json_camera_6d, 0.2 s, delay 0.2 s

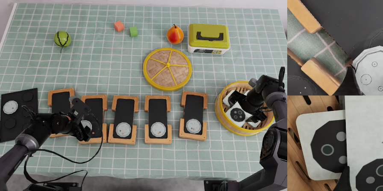R 388 66 883, -2 41 91, 67 68 -29, 73. L -228 120 831, 18 19 96, 78 57 -26, 53. Camera 872, 1 -40 -91
{"right": {"position": [0.388, 0.066, 0.883], "rotation": [0.742, -0.606, 0.285, 0.670, 0.682, -0.295], "gripper": 0.073}, "left": {"position": [-0.228, 0.120, 0.831], "rotation": [0.605, -0.795, 0.045, 0.775, 0.574, -0.264], "gripper": 0.053}}

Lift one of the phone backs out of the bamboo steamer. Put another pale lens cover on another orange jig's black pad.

{"right": {"position": [0.388, 0.067, 0.887], "rotation": [0.742, -0.606, 0.286, 0.670, 0.681, -0.295], "gripper": 0.062}, "left": {"position": [-0.210, 0.116, 0.829], "rotation": [0.601, -0.798, 0.035, 0.779, 0.576, -0.249], "gripper": 0.040}}
